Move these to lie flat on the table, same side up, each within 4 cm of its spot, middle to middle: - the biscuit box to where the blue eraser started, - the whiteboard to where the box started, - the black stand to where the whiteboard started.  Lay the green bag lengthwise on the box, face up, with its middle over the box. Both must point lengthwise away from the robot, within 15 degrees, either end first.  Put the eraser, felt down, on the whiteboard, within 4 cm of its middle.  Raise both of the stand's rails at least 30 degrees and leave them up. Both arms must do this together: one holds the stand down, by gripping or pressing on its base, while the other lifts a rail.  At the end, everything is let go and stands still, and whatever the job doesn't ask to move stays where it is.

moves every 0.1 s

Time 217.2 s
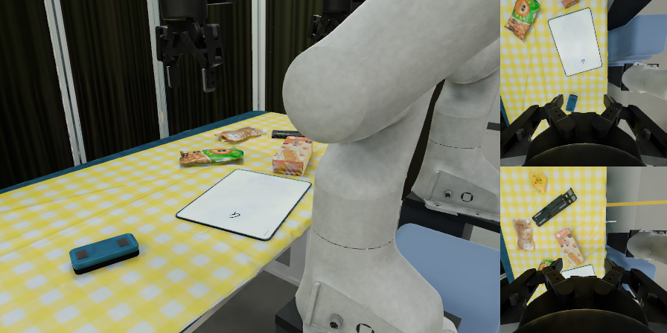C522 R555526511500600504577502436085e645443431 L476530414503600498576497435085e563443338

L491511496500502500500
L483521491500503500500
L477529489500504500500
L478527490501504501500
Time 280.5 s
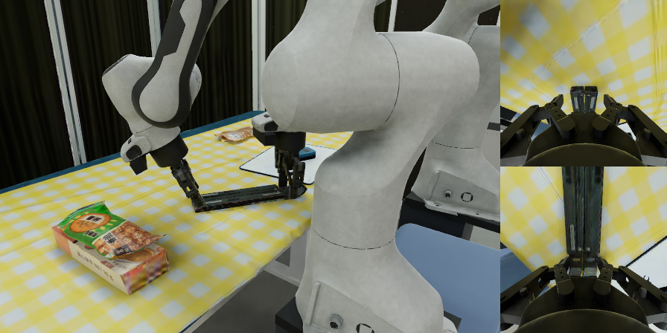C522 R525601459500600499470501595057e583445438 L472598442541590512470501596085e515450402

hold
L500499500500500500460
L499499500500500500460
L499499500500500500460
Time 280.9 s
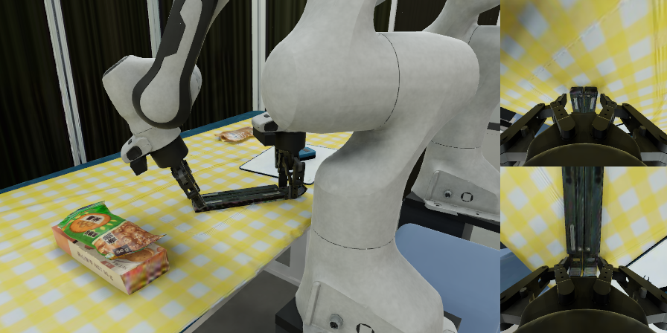C522 R525601459500600499470501595057e583445438 L471598442541590512470501596066e514450402

L500499500500500500460
L500500500500500500460
L500500499500500500460
L500500500500500500460
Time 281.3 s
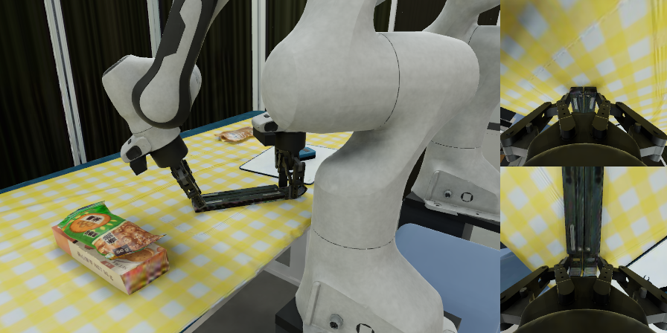C522 R525601459500600499469501595057e583445438 L471598442541590512470501596055e515450402

L500500500500500500460
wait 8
L500496500499500503490
L501491500499500505490
L502483500497500510490
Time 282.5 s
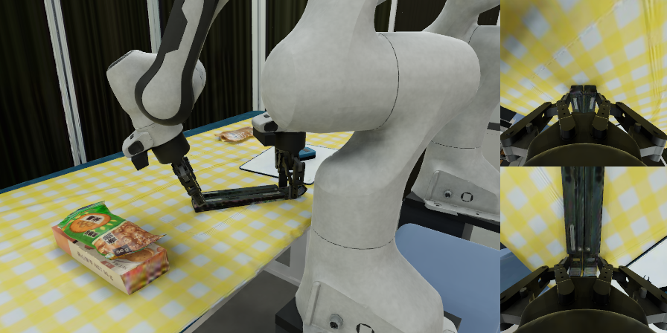C522 R525601459500600499470501595057e583445438 L471596443537592511471501596055e516447399

L503478499496500512490
L505475500496500514490
L506474500496500515490
L508474500495499515490
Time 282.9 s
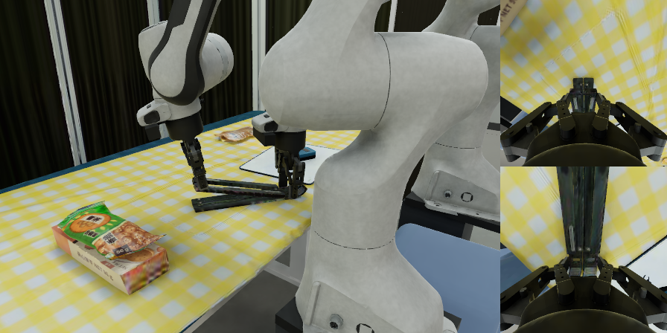C522 R525601459500600499470501595057e583445438 L473585444518598505471500596055e523440386

L509474500495499515490
L511475501495500515490
L512475502495500516490
L513476502495500516490
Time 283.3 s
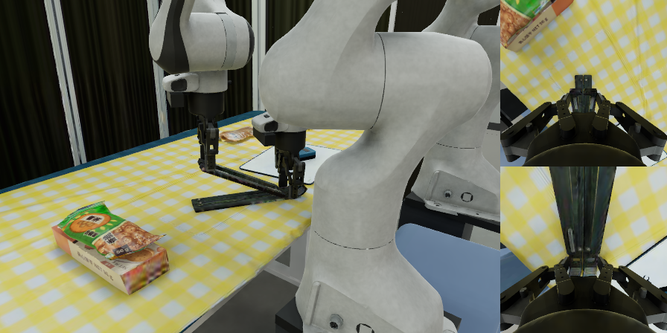C522 R525601459500600499470501595057e583445438 L478575445495600498471500596055e525436370

L514478502495499515490
L516479502495499515490
L517480503495500515490
L511489501497500509490
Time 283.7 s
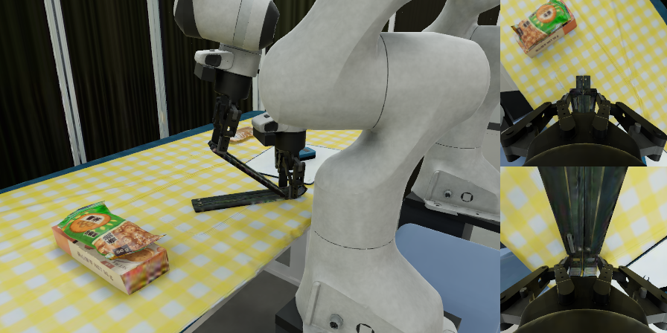C522 R525601459500600499469501595057e583445438 L484566447475596492470501596055e527435362

L503498499
L499503497
L500502498
hold
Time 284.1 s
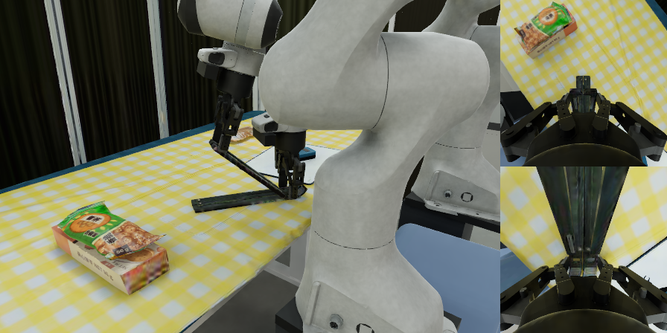C522 R525601459500600499469501595057e583445438 L484566446474596491470501596055e528435362

hold
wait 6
R499499501500500501528
R499498501500500501528
R504490502500500501528 L501500499500500500530
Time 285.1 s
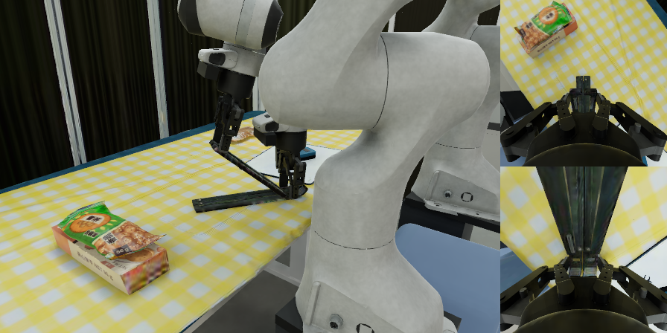C522 R525600460499600499470500595062e585444439 L484566446475596491470501595055e528435361

R507482503500500500527 L500499500500500500530
R514479501500499499519 L494484500501500500530
R515481500500499499510 L488469501501500501522
R513482502 L485460498500500500513
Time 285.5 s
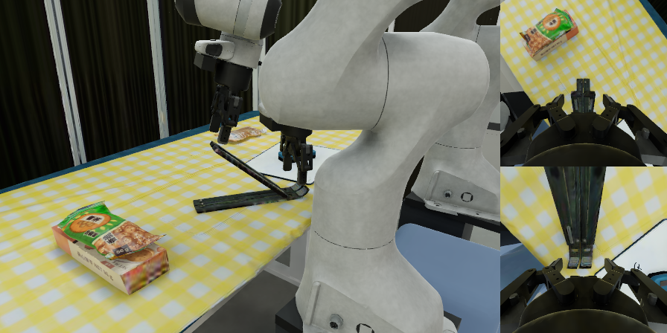C522 R529592461499600499470501595085e595439450 L482560445474596491470501595083e528435356

R513481502 L486463498
R509487502e528497556 L493479501e508500490
R505492502e518499533 L497492503e507499499
R502498500 L500500503
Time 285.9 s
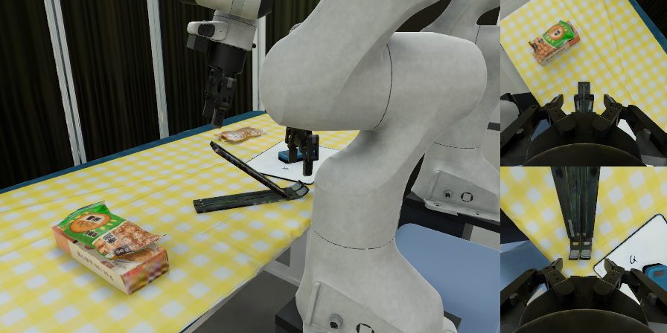C522 R532588462499600498471502596084e604437469 L480553444475596490470502595085e530436351

R500502497 L498498503
R499501497 L497495503
L498495502
L498496502
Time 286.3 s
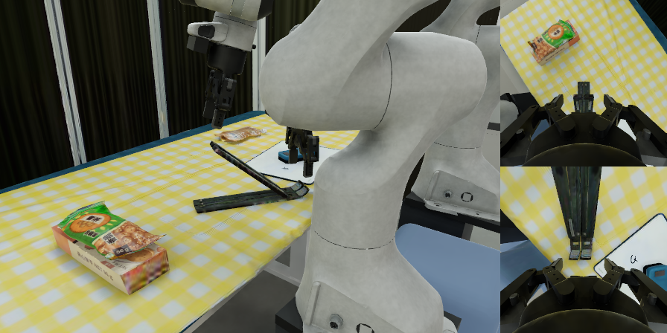C522 R532588462500600499471501596084e604437468 L480553444475596490470502595085e530436352

L498496502
R499500498 L498496502
L498496502
L498496502
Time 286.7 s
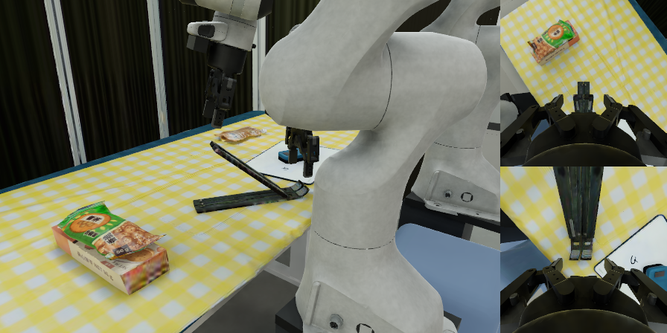C522 R532588462500600499470501595084e604437468 L479553444475596491470501595085e530436351

L498497502
hold
hold
hold
hold
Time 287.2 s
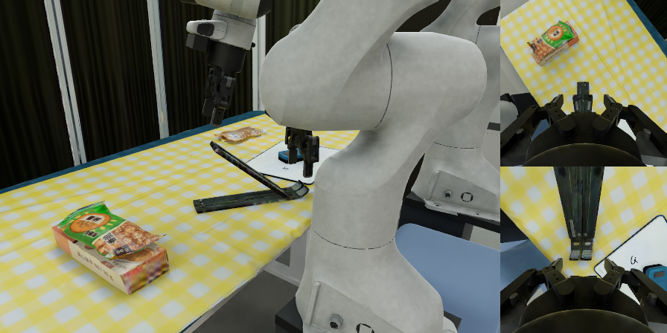C522 R532588461500600499470501595084e603437467 L479552445475596491470501595085e530436351

hold
hold
hold
hold
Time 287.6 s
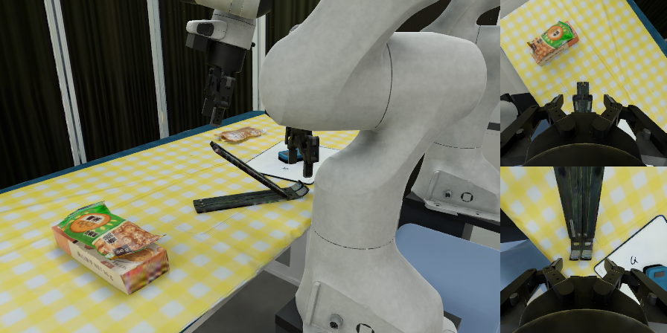C522 R532588461500600499470501595084e603437467 L479552445475596491470501595085e530436351

hold
hold
hold
hold
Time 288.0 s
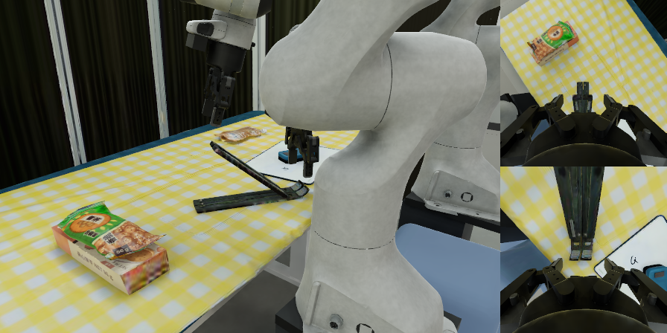C522 R532588461500600499470501595084e603437467 L479552445475596491470501595085e530436351

hold
hold
hold
hold
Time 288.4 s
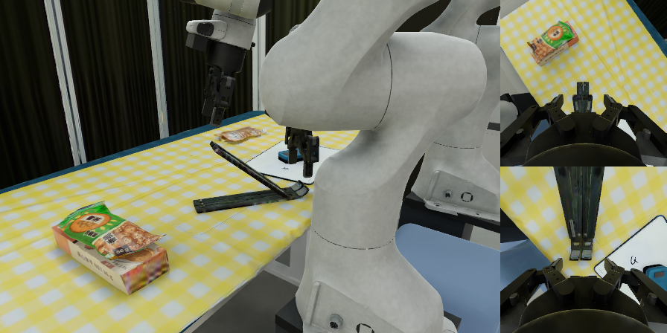C522 R532588461500600499470501595084e603437467 L479552445475596491470501595085e530436351

done
